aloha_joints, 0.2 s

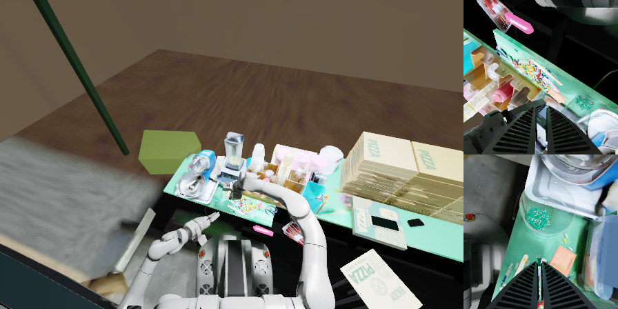R joints 15 -15 -113 -71 55 -43 38, 635 29 93, 21 25 -95, 98 -9 19, 4. L joints 102 44 -14 -137 68 -47 -37, 483 115 160, 66 -54 -52, 16 78 -61, 15. Camera -47 35 1247, 68 -1 -73, -1 -100 1
[1.778, 0.769, -0.250, -2.384, 1.180, -0.816, -0.644, 0.12, 0.255, -0.265, -1.966, -1.238, 0.958, -0.752, 0.669, 0.03]

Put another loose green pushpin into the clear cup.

[1.778, 0.769, -0.250, -2.384, 1.180, -0.816, -0.644, 0.12, 0.226, -0.340, -1.854, -1.355, 1.090, -0.847, 0.448, 0.00]
